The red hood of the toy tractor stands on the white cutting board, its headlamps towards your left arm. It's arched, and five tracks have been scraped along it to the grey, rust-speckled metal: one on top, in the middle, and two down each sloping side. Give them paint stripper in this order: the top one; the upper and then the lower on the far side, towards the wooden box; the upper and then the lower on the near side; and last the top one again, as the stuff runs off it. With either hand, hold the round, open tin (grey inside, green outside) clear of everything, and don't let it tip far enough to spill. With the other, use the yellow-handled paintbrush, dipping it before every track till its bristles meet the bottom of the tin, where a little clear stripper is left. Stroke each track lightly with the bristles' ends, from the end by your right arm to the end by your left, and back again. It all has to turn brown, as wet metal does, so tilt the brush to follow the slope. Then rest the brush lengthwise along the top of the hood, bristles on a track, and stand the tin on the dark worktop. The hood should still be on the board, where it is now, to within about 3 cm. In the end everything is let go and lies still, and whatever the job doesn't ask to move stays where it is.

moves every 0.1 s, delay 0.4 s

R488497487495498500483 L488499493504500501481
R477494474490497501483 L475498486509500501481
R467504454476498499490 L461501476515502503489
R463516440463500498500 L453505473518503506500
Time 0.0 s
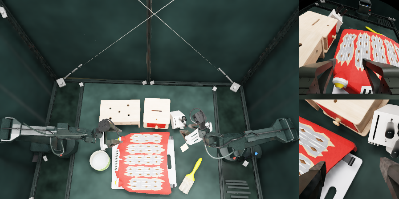C565 R549772338445568549580526555056 L470790331590543507483520596055

R478535437454506493500 L454506475498491510500
R494548442451511489500 L459505477477478512500
R512551452451518486500 L462508482479464516500
R523553459452522484500 L463508485490458520500
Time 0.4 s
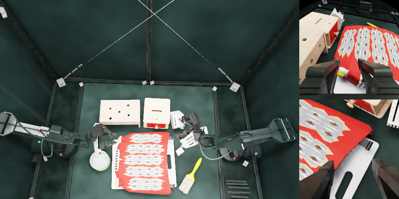C565 R542774328447577534580533550039 L461791327589545513482508598037

R534551467455527483500 L465510486508456519500
R539549474458530482500 L469510489519456517500
R544547482464531483500 L469520487512458510500
R546546488470531483500 L468529485500460502500
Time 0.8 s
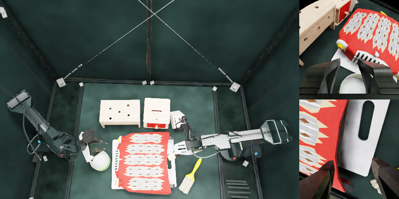C565 R542794307463592486592538508039 L444795319569565533445517581036

R539535495479525488500 L475531486499469499500
R531526499486519492500 L483530489503477501500
R518514499492511496500 L492518492503488501500
R507506499496505498500 L497506495501495500500
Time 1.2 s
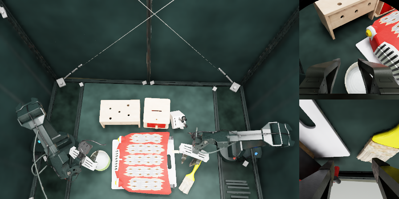C565 R556810301472587460593514467039 L434801317535565567411499546036

R502501498 L500499497
L502497497
L501497498
L501497498
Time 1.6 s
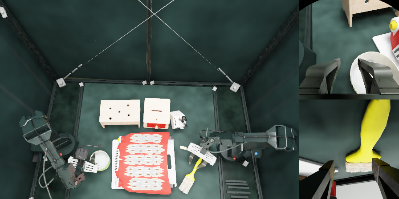C565 R566819300471583452585499447039 L427811315516563576402498522036

L501497498
L501498499
L501498499
hold
hold
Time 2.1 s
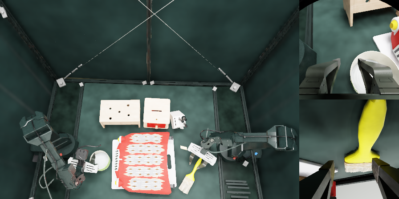C565 R566819300471583452585498447039 L427811314516563576402498522036

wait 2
R500501498 L500503500
R502503495 L501506500
R502504495 L500507500
R503504493 L499507501
R503504492 L499508502
R503504491 L498509502
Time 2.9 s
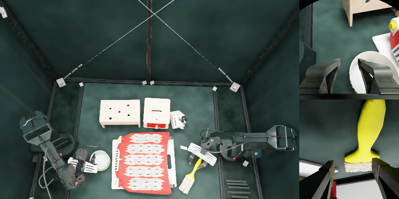C565 R566819300471583452584498446039 L428811314516564575402500522036

R503505492 L498509503
R503505492 L497510504
R502505494 L497509505
R502506494 L497509504
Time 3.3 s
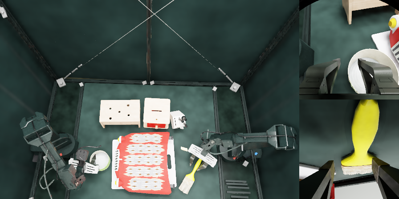C565 R566820298471583452584498446039 L428812313517564575402500521036

R502507495 L498509504
R502507495 L498509505
R502507496 L497506505
R502508496 L497505505
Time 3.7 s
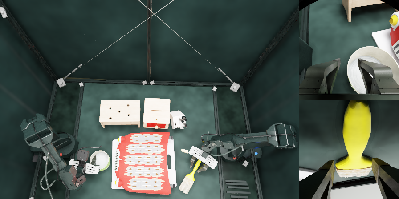C565 R567822296470582452584498446039 L428815313517565574402501521036

R502509496 L497503505
R501509497 L497503505
R502509498 L497503505
R501508499 L496503505
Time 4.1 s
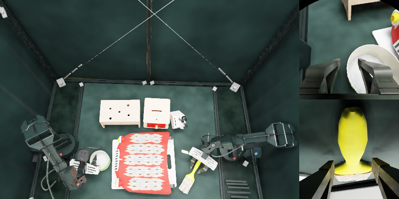C565 R567824295470582452584498445039 L428816313517565574402501522036

R501508498 L498502503
R500500500500500500500 L500500500
R500500500 L500500500
R502501500
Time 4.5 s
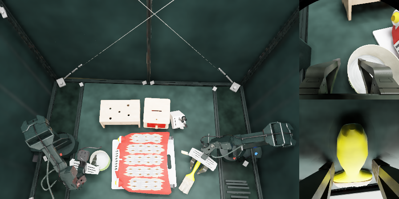C565 R567826294470582451584498445039 L428816313517564575402500522036

hold
R501502499
R501502499 L499501501
R502501499 L499502502
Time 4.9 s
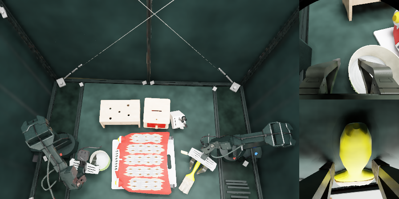C565 R567826294469582451583499445038 L428817314516564575402499522036

R502501499500499500461 L499502501500500500463
R502501499500499500461 L500501500499500499463
R500500500500500500475 L500500500500500500478
R500500500500500500482
R500499500500500500482
R501499500500500500482
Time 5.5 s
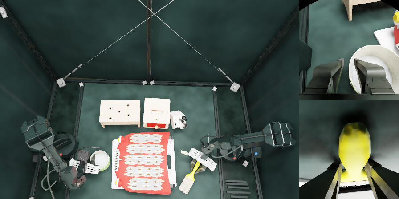C565 R567826294469581451583498445018 L428817314516564575402499522004

L502488497498500499497
R500499500 L505475494497500498497
R495483501500501509490 L508457494497501498497
R490467503500502518490 L510445494497502498497
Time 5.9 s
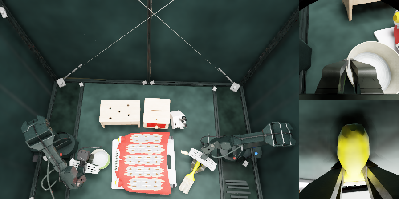C565 R567826294469582451583498445018 L428817314516564575402500522004

R478442505507494531490 L515440498498505498497
R469426508514487538490 L520439499498508498497
R461418507523479539490 L529442500498511498497
R461418506528475536490 L535444502498513497497
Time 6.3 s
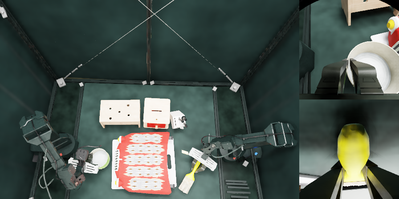C565 R566823294464580452583503445018 L429808313518564574403500523004

R461424506533474532490 L546452502498516496497
R461427506535474529490 L553458503499518495497
R459429506537475527490 L561469503499519495497
R459431507538476525490 L564478502499520496497
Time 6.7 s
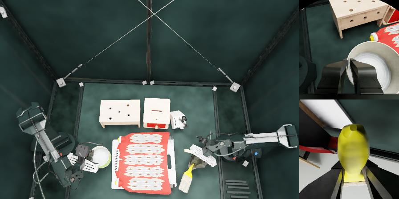C565 R555799297441569458581552471018 L437787314527565571407499537003

R458432507540477524490 L566487502499521496497
R457431507541478524490 L567492502500521495497
R454430507542479523490 L567497502499521495497
R453431507543480522490 L566500503500520495497
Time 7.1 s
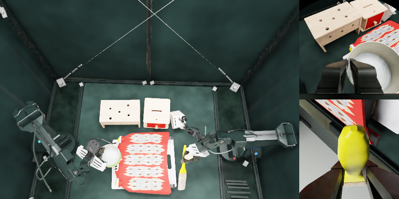C565 R542777300432566467561575525018 L455778315542566562418499557003

R448431509545482520490 L559506503500518497497
R445432509545484519490 L552510504500515498497
R444447508541487514490 L539510504500512499497
R443462507537489509490 L530509504501509499497
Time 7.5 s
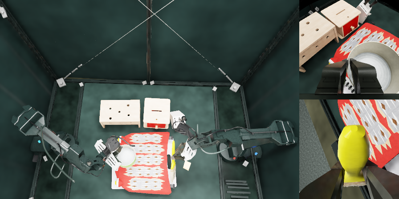C565 R526757303424562480530560574018 L476781316557566549435499576003

R453481505527493504490 L518502501500505498497
R462493504519495501490 L512495500500503498497
R479492502510498502490 L508491499500502497497
R492487502504499503490 L507490499499501497497
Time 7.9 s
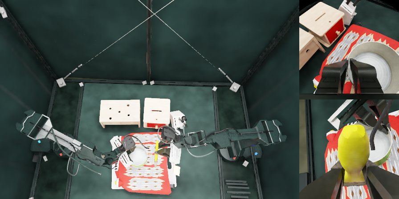C565 R509744305419558495509521597018 L488787318561567542446497584003

R500482500501499505490 L506489499499501497497
R501482499500499505490 L506490499499501497497
R502482500499500505490 L505491499
R502481501499500505490 L504493499
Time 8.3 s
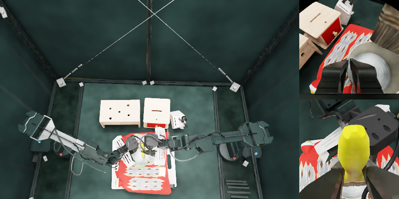C565 R496746307420561503503499600018 L491789318562567540448496586003

R502484500499500504490 L501495500
R502486500500499503490 L501496501
R502491500 L500498500
R502495500 L500498501
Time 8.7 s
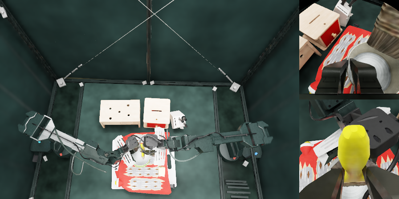C565 R496745307420560503503499600018 L492788318563567540449497586003

hold
hold
hold
hold
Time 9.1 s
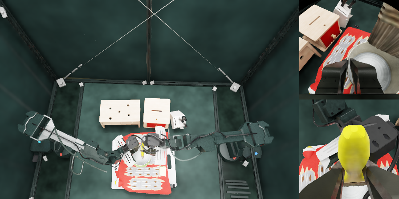C565 R496741306418557503502499600018 L492787318564566539449498586003

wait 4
R500504500
R500506500
R500508500
R500512501
R501514501
R501513501
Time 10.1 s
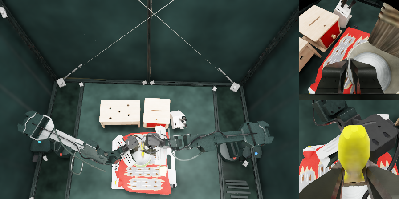C565 R497741306418557502502499600018 L492787318564566539449498586003

R501513501
R501513501
R501513501
R500514501
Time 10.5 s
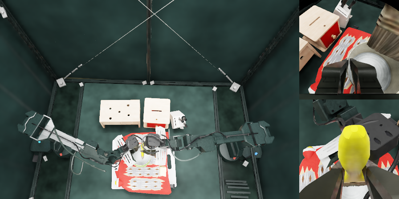C565 R496743306418557502502499600018 L492787318564566539449498586003

R501513501
R500513500
R501514500
R501514500
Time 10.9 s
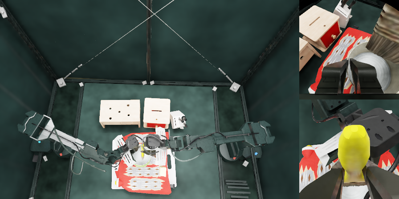C565 R496745306418557502502499600018 L492787318564566539449498586003

R501513500
R501514500
R501514499
R501514500
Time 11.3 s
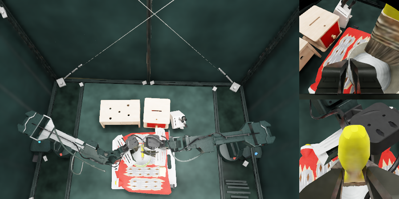C565 R496748307418557502502499600018 L492787318564566539449498586003

R501513500
R501514500
R501513500
R501514500
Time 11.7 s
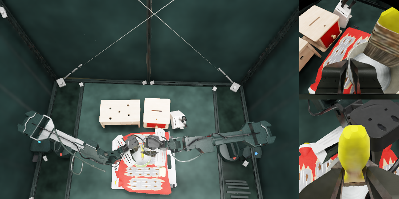C565 R496750307418557502502499600018 L492787318564566539449498586003

R501514499
R502514499
R502515499
R502514500
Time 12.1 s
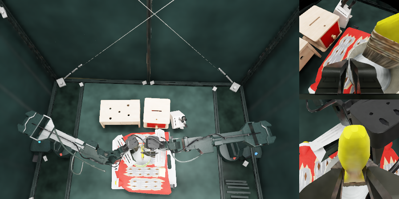C565 R496753307418557502502499600018 L492787318564566539449498586003

R501514499
R501514499
R501514499
R502514499
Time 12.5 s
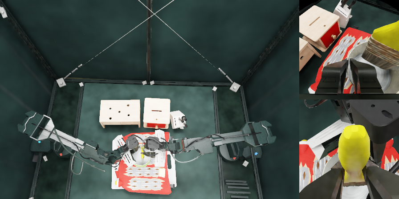C565 R496756307418557502502499600018 L492787318564566539449498586003

R502515500
R502514500
R502515500
R502514500
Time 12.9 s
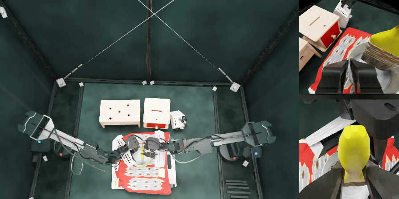C565 R496758307418556503502499600018 L492787318564566539449498586003

R501514500
R501514499
R501515499
R502514499
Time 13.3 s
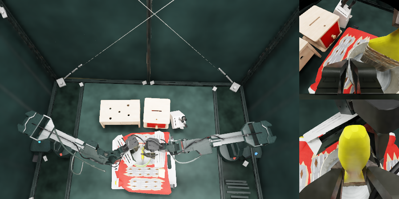C565 R496761307418557502502499600018 L492787318564566539449498586003

R502514499
R502517499
R500500500500500500490
R500500500
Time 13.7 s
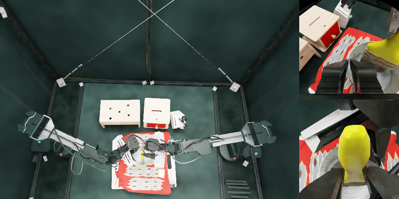C565 R496763307417556503502499600018 L492787318564566539449498586003

hold
R500502500
R500502501
R498481501500500501490 L502497499
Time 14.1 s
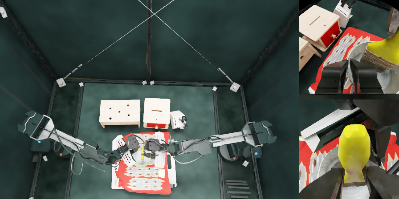C565 R496763307417555503502499600018 L492787318564566539449498586003

R497462502500500502490 L504494497499500498497
R499446503 L503494497
R500442504 L503495497
R514452503500502499490 L503496497
R527465503500503499490 L503496497
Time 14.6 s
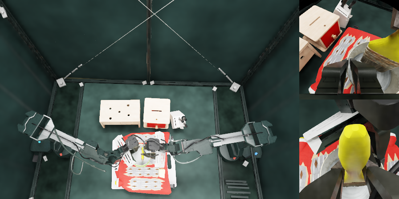C565 R496759307416555502502499600018 L492787318564566539449498586003

R542497501500505496490 L489497496500501499497
R552521498500506494490 L476499495
R544552498501506491490 L456502496501502501497
R532569500502507491490 L442506497
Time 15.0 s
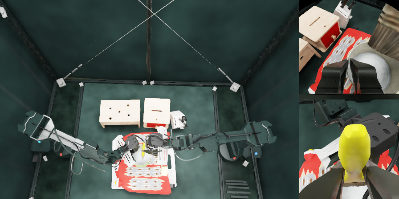C565 R500739307416554503503499600018 L492786318564566539449498586003

R519572502502506492490 L436506499
R513569500502503494490 L435508501501501503497
R507557500502501496490 L435508501501500503497
R503546500502500498490 L435508502502500503497
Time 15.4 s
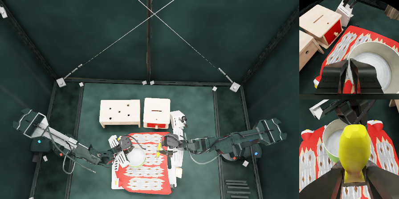C565 R516749307420559509512501599018 L480785317566565539450500586003

R502529500 L440509502503500503497
R501518500 L445508504503500503497
R501512500 L457508504502499503497
R501510501 L467507504502499502497
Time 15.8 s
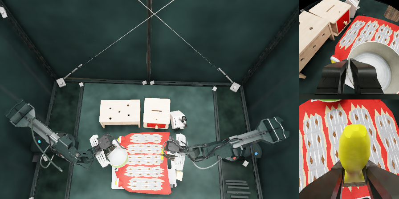C565 R519767307422561512515500599018 L458784317566565538450500586003

R501509500 L481507503503499502497
R501510501 L491506502504500502497
R500508500 L497505501503500502497
R500506500 L498506501503500502497
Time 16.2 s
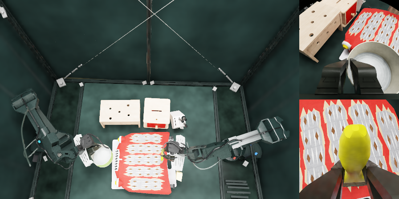C565 R519769307422561512515500599018 L442784318566565538449502586003

R500505500 L499506501503500502497
R500503499 L499506500503500502497
L499506501503500502497
L499504500
